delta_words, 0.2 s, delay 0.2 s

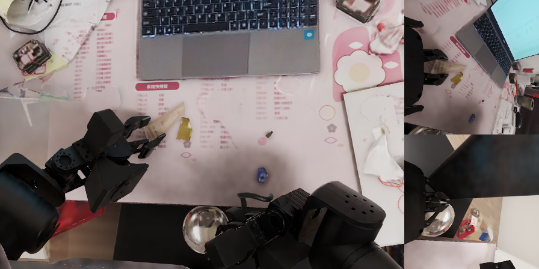R -193 856 -148, -73 56 -40, -48 0 88, 4. L -315 835 85, 47 77 42, 64 3 -77, 38. Camera 853, -24 97 9, 97 25 0

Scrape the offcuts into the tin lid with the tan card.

R right 0 close 4 L right 42 near 56 tipnear 1 cw 23 close 6
